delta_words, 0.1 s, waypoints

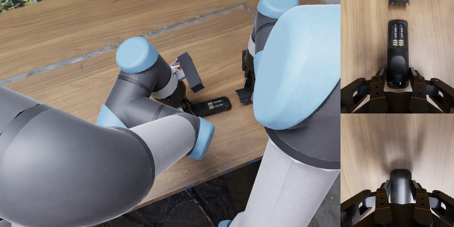R 210 833 583, -1 100 0, 31 0 -95, 36. L 46 855 533, 40 91 12, 31 -1 -95, 39. Camera 879, 0 85 52, 100 0 0

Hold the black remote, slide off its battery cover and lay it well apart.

R right 11 up 12 away 5 tipaway 0 close 35 L right 0 tipaway 0 close 39
